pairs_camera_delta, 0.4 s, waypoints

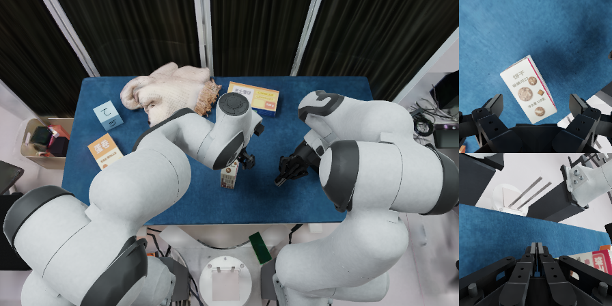R 167 89 1115, -62 70 35, -73 -37 -57, 2. L 14 14 1065, 1 38 92, 76 60 -26, 85. Camera 1177, 1 -38 -92

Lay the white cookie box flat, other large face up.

R: position x=+53 y=+21 z=-55 rotation rx=+0.8 ry=+0.2 rz=-0.3 grip=-2 | L: position x=-5 y=+0 z=-3 rotation rx=-0.2 ry=-13.9 rz=-30.6 grip=+1
